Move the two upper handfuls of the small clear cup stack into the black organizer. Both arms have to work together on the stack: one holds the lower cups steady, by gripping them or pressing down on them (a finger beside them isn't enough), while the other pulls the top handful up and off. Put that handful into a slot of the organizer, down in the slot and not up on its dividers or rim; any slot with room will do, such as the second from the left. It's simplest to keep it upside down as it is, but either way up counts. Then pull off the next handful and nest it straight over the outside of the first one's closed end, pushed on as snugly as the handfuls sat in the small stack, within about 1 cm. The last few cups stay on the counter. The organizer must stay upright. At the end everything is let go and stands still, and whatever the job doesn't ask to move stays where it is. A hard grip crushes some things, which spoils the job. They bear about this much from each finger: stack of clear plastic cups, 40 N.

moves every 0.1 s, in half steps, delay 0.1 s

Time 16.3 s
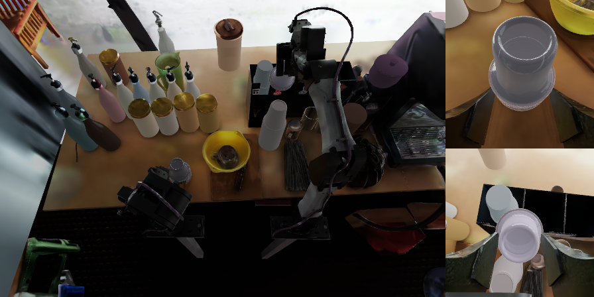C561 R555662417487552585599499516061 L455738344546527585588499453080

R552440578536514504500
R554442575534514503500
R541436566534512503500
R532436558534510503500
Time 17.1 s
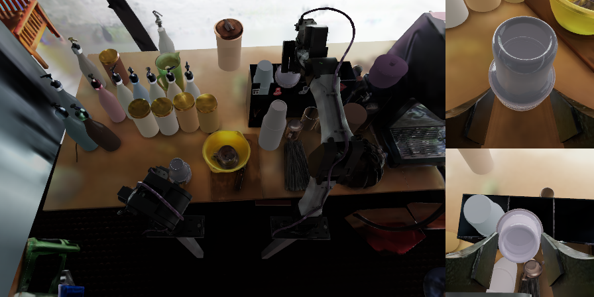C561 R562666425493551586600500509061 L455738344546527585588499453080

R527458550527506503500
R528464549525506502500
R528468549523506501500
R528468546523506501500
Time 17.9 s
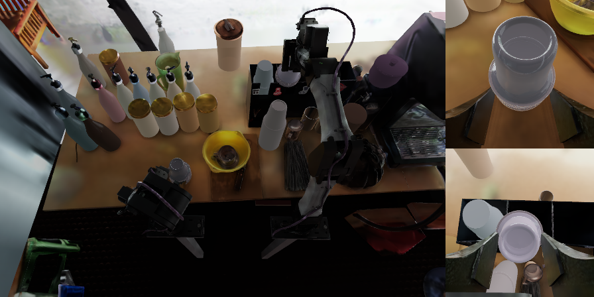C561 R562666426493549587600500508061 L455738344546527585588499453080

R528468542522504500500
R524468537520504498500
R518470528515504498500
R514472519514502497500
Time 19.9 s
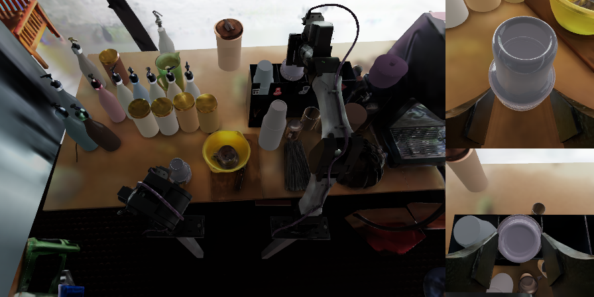C561 R567663432496542591600499504061 L455738344546527585588499453080

R500496500 L500500500500500500514
R502496501 L500500500500500500508
R502496504 L500500500500500500506
R503498507
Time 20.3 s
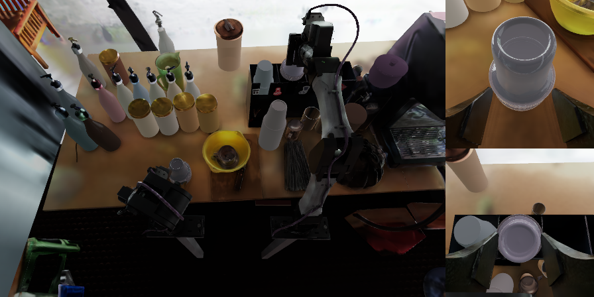C561 R567663432496542591600499504061 L455738344546527585588499453086

R504500509 L500502500
R504506512 L498502499
R504514512
R504524512496500500500 L499502497
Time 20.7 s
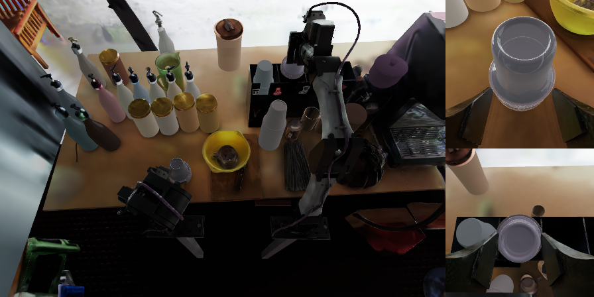C561 R567661432496540592600499504061 L455738344546527585588498453087

R505532510493500500500 L497502498
R505536510491500499500 L497502498
R504540509491500499500 L495500497
R504544509488500500500 L495500497
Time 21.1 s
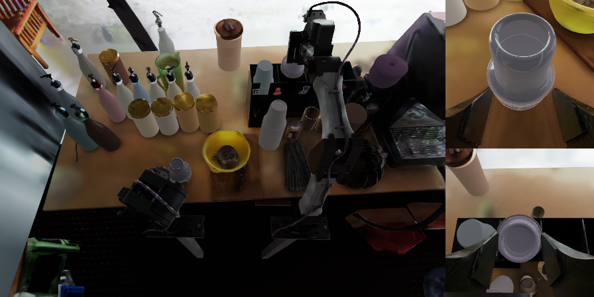C561 R567660432496539592600499504061 L455739344546527585588498453087

R505546508488500500500 L498500496
R504548505488500500500 L499502497
R504550505487500499500 L499504494
R505554503487500499500 L499506494
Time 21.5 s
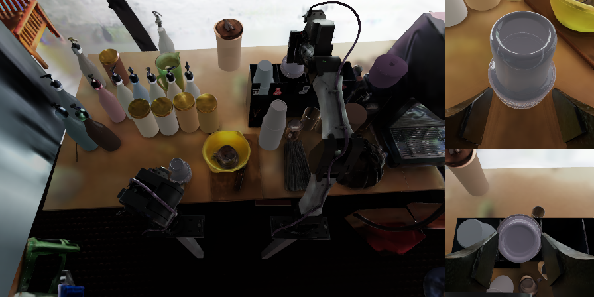C561 R567660432496539592600499504061 L455739343546527585588499453087

R504558505486500500500 L498506496
R504562505484500499500 L499506497
R505562508484500499500 L498506496
R505566508484500499500 L498508496
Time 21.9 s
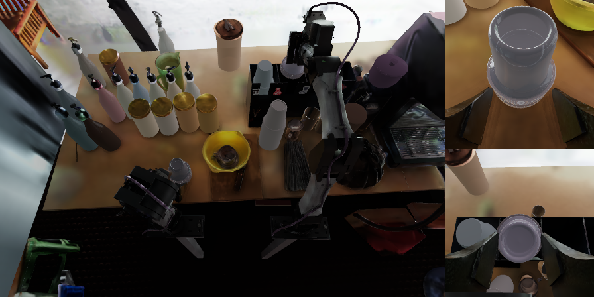C561 R567661432496540592600499504061 L455740343546526585588498453087

R505566508484500499500 L497506498
R504572509482500498500 L497506498
R504574512481500500500 L496506500
R504576512481500500500 L496506500
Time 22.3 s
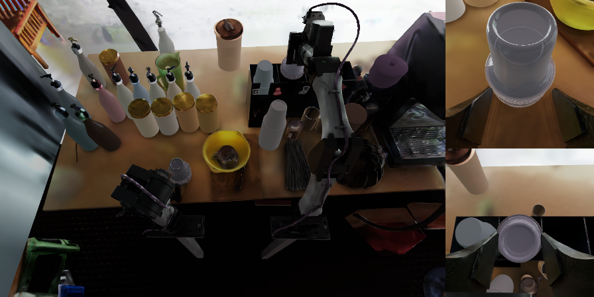C561 R567662432496541591600499504061 L455741343546526585588497453087

R504580512479500499500 L496508500
R504578512481500500500 L496508500
R504576509481500500500 L497508501
R504578509481500500500 L498508499
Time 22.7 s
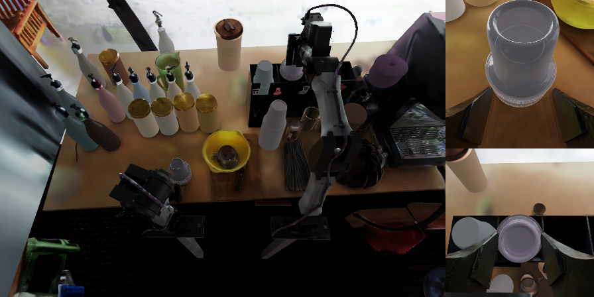C561 R567665433496543590600499504061 L455741343546526585588498453087

R504580509479500499500 L500510500
R504582509479500499500 L504510498
R505582510479500499500 L506510499
R505582508479500499500 L508510495
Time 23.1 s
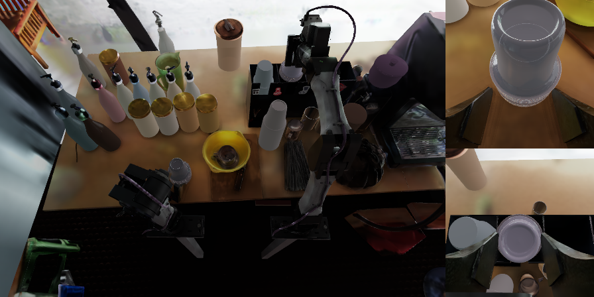C561 R567667434496544590600499504061 L453742344545527585588501453087

R505580508481500500500 L509510496
R505582508479500499500 L512510496
R505582508479500499500 L511508498
R504580509479500499500 L511508498
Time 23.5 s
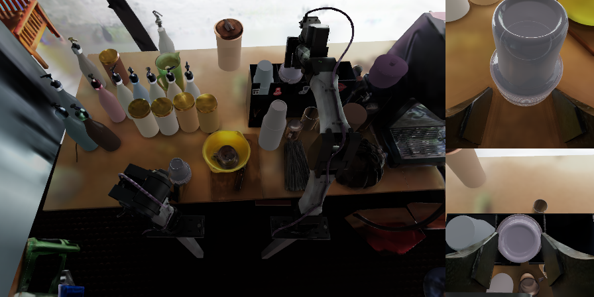C561 R567670435496546589600500504061 L453742344545527585589500454087

R505580508481500500500 L511506498
R506578506481500500500 L511506498
R504576505481500500500 L513506499
R506578506481500500500 L510506499
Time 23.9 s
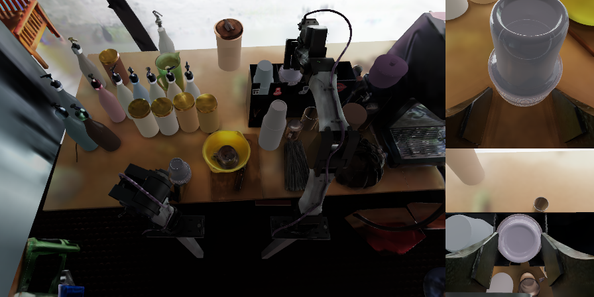C561 R567672435496548588600500504061 L454743343545527585588499453087

R505582508479500499500 L504504500
R504582505479500499500
R504582505479500499500
R505580503479500499500 L501500503
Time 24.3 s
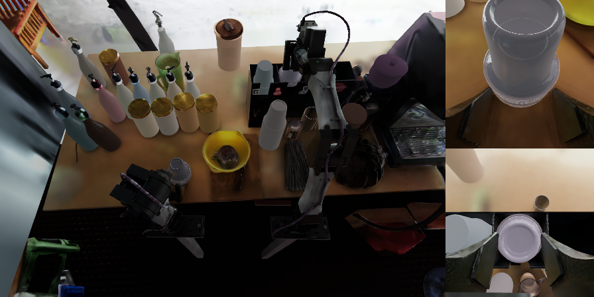C561 R567675436497550587600500504061 L455744344545527585588498453087

R505580503481500500500
R505582503479500499500
R505584503479500499500
R504582505479500499500
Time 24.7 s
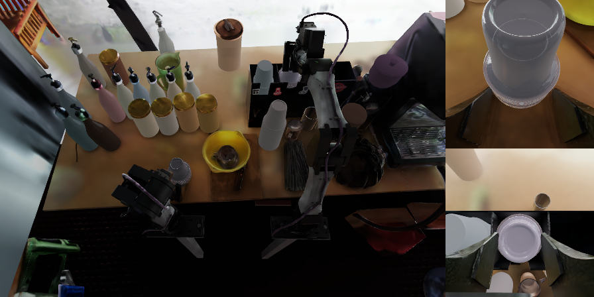C561 R567678436497551586600500504061 L455744344545527585588499453087

R505582503479500499500
R503582502479500499500
R504580500479500499500
R504582500479500499500
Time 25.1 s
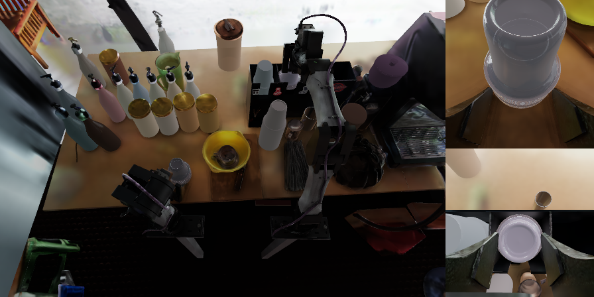C561 R567680437497553585600500504061 L455744344545527585588499453087

R504584500479500499500
R504584500479500499500
R504586500479500499500
R504586500479500499500
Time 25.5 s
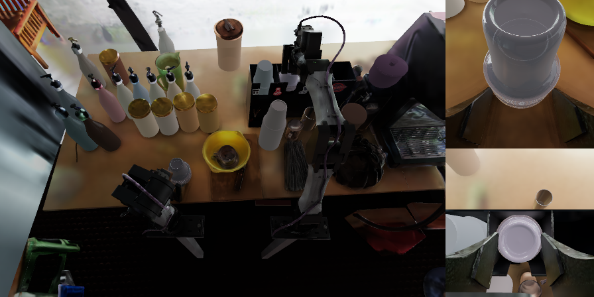C561 R567683437497554584600500504061 L455744344545527585588498453087

R504584500479500499500
R504578500481500500500
R504572500482500498500
R504566498484500499500
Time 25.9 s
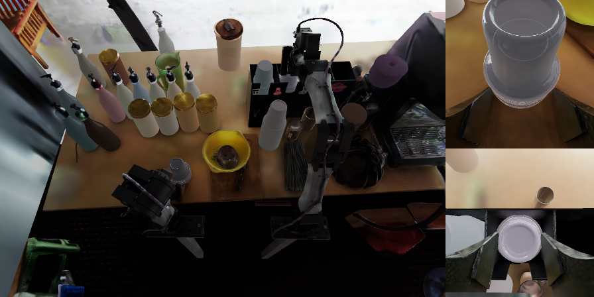C561 R567685438497556583600500504061 L455744344545527585588498453087

R504564498484500499500
R504564498484500499500
R504564498484500499500
R505560496484500499500
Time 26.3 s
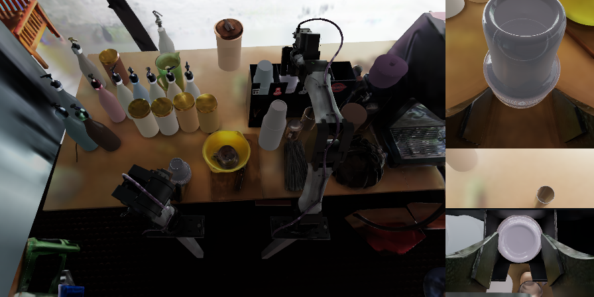C561 R567688438497558582600500504061 L455744344545527585588498453087

R505542496488500500500
R505516496
R500500500500500500500
hold
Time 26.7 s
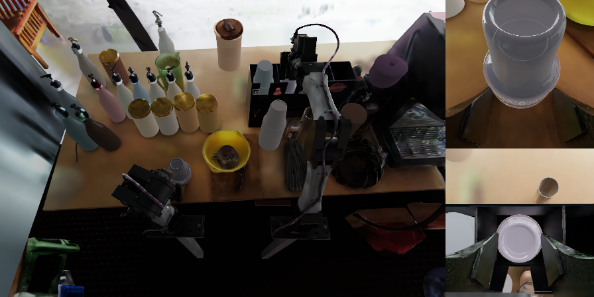C561 R567693438497561579600500504061 L455744344545527585588498453087

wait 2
R502500501500500500514
R502498501500500500507
R499488497
R496482495
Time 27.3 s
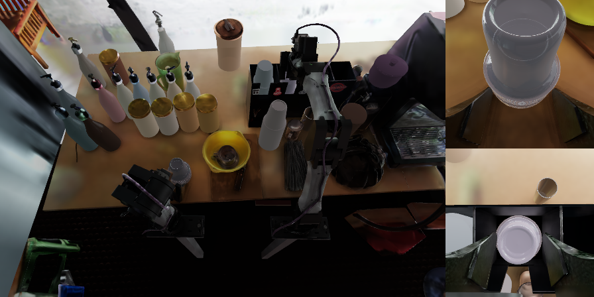C561 R567693438497561579600500504067 L455744344545527585588498453087

R495456485
R492430476503498499500
R476406449504492500500
R459396419504488500500
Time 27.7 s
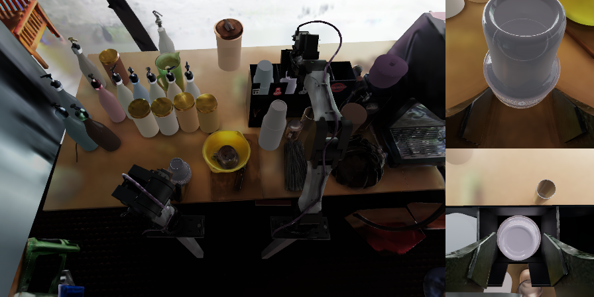C561 R567689437497561580600500504067 L455744344545527585588498453087

R443398400503484499500
R437400394506480499500
R441424396503480499500
R461460423498486499500
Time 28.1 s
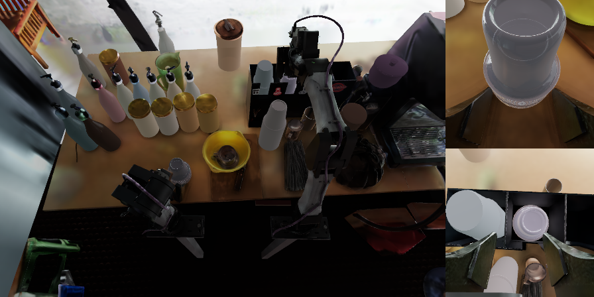C561 R558675425491558581599500511067 L455744344545527585588499453087

R461478428495482497500
R451484424495478497500
R438478411497474498500
R452466427501478498500
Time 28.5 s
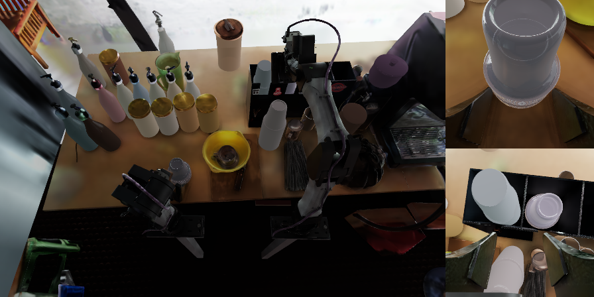C561 R551677417484561577598501519067 L455744344545527585588499453087

R452462427503476499500
R450470426503474499500
R438482415499470497500
R450478430501474498500
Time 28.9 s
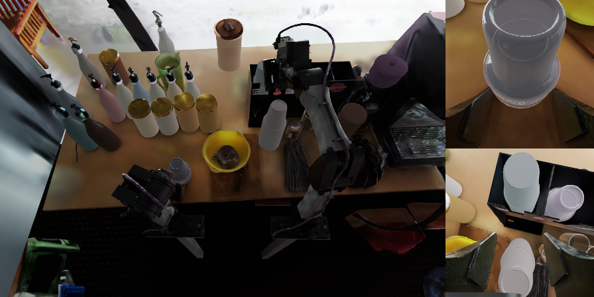C561 R543675408476561575595501530067 L455744344545527585588499453087

R450478433501474498500
R450482430501472498500
R437488417499466497500
R451484431501472498500
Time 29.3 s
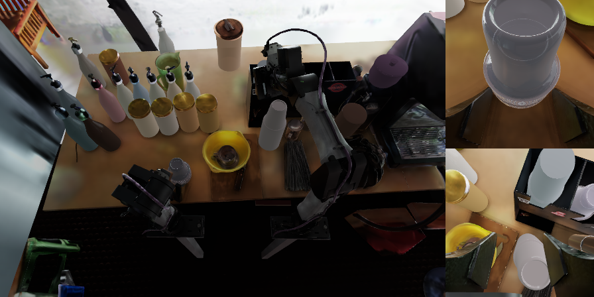C561 R534676401466562571591501542067 L455744344545527585588499453087

R454484431503472499500
R452488429504470498500
R441492425502466497500
R432490424504462500500
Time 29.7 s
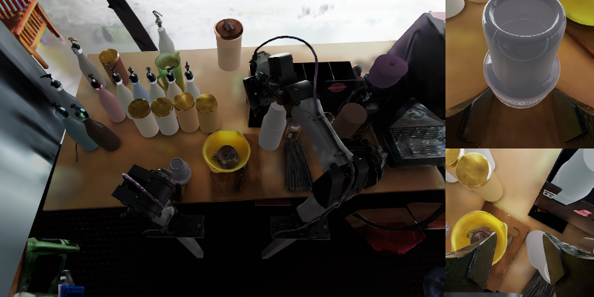C561 R525677392457563565584501554067 L455744344545527585588499453087

R434494425504460500500
R442494430504464500500
R439492433508462503500
R438492434510460504500
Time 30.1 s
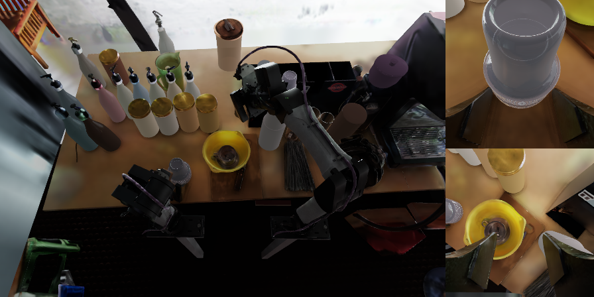C561 R515681383448565555573502568067 L455744344545527585588499453087

R443490440510462504500
R441488444511460505500
R437490443510458506500
R445492448510462506500
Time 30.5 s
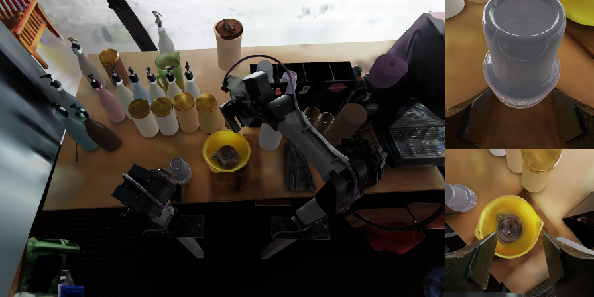C561 R506685374439566544560502580067 L455744344545527585588499453087

R442496446510460506500
R439500447510458506500
R445498453510462506500
R440506452507462507500
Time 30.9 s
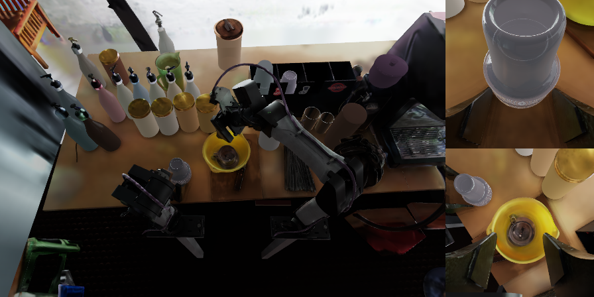C561 R498688367431565532544502590067 L455744344545527585588499453087

R437516453506460506500
R441520458504462505500
R439530459505460503500
R437532458505460503500
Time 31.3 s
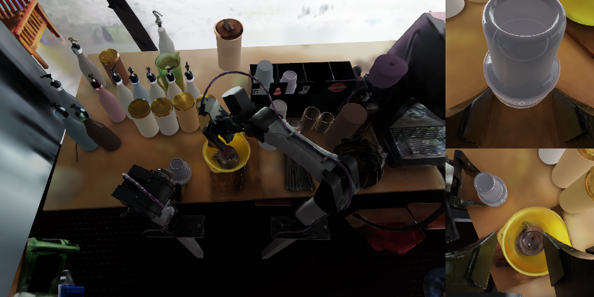C561 R489692361426564521529502596067 L455744344545527585588499453087

R440528460504462505500
R438534460504460505500
R438538463504460505500
R438540463504460505500
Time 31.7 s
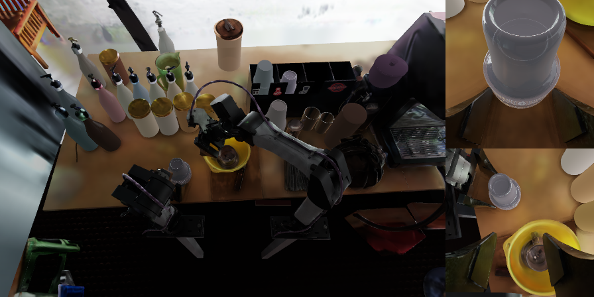C561 R480699356423564508512502599067 L455744344545527585588499453087

R454526471504470505500
R463520476503474507500
R467516481505478508500
R467520481503478507500
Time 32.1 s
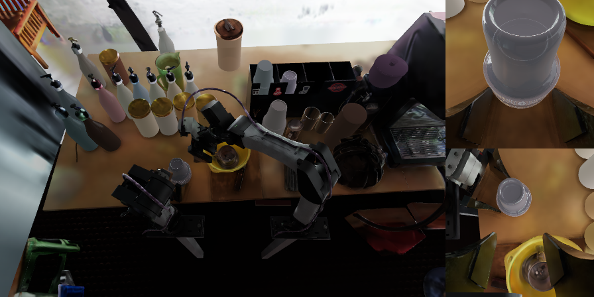C561 R474705354422563499501502600067 L455744344545527585588499453087

R470522481502480504500
R474518481501482503500
R477510483502484504500
R479506484502484504500
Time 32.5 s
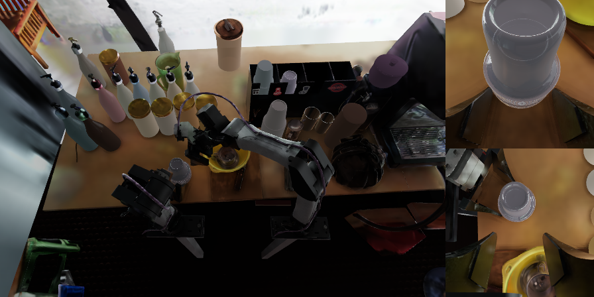C561 R472709353423563495495502600067 L455744344545527585588499453087

R480502487501486506500
R480504487501486506500
R478502486501486506500
R483496487502488504500
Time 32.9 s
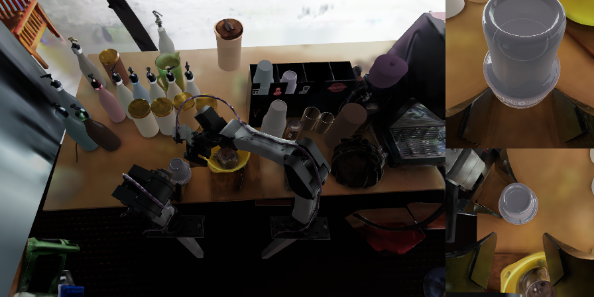C561 R470712352423563492492502600067 L455744344545527585588499453087

R484492488502488504500
R488486490502490504500
R489484491501492506500
R489484491501492506500
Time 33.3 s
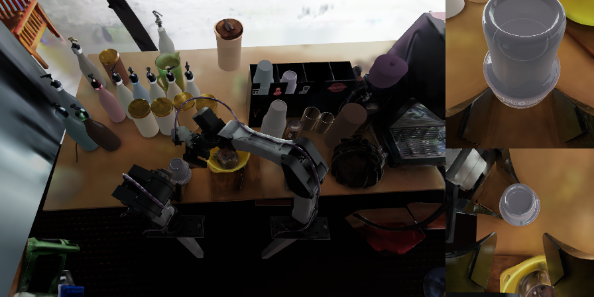C561 R469713351423564491490502599067 L455744344545527585588499453087

R489484491501492506500
R490484494502494504500
R492486497502496504500
R497490498
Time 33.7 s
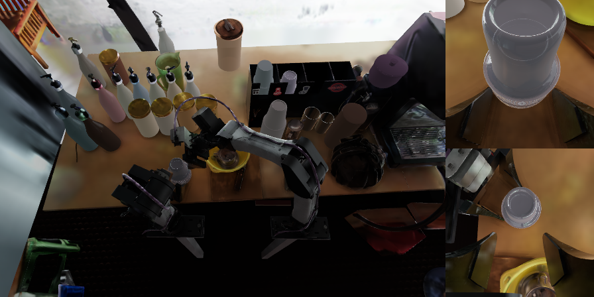C561 R468712351422562489487501599067 L455744344545527585588499453087

hold
hold
hold
R489512498500500500508
R476524497500500500508
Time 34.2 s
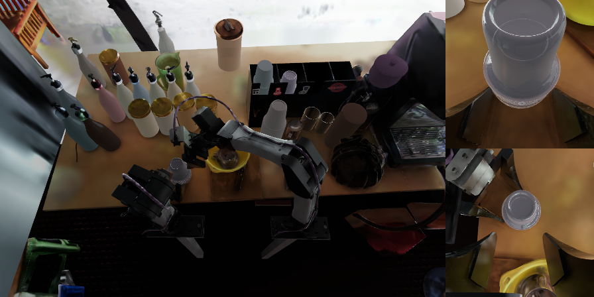C561 R467711350422562489486501599068 L455744344545527585588499453087

R464536496500500500505
R456542498
R468528506
R469518511502508501500
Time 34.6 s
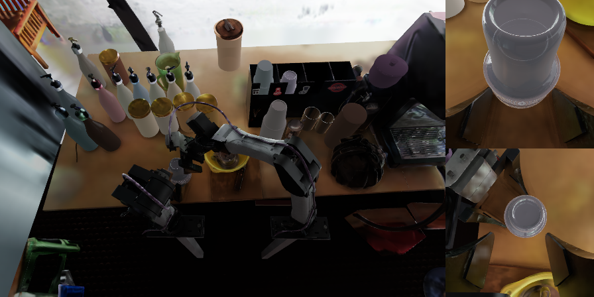C561 R463718347424563485483503598074 L455744344545527585588499453087

R469514516503508502500
R469516516503508502500
R478518512503508499500
R483518513503510499500
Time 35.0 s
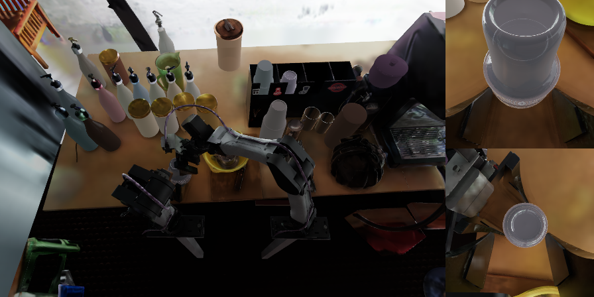C561 R459720347423562484482502598074 L455744344545527585588499453087

R483514515503510499500
R481516514503510499500
R481518514503510499500
R483518513503510499500
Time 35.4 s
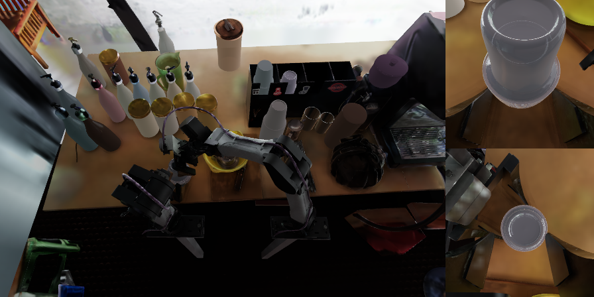C561 R457722347423562485482502598074 L455744344545527585588499453087

R483516513503510499500
R486512515501510498500
R490508515501508498500
R495506516501508498500
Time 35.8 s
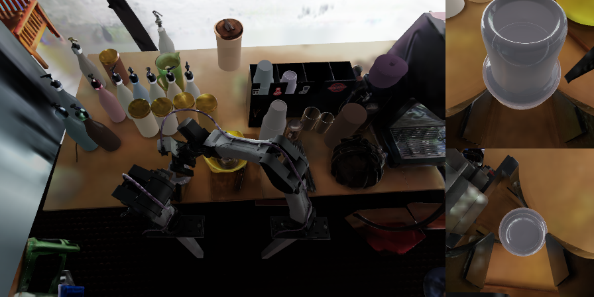C561 R455723347422561485483502598074 L455744344545527585588499453087

R497506512501508498500
R499508513502508497500
R500510512502508497500
R500508512501508498500
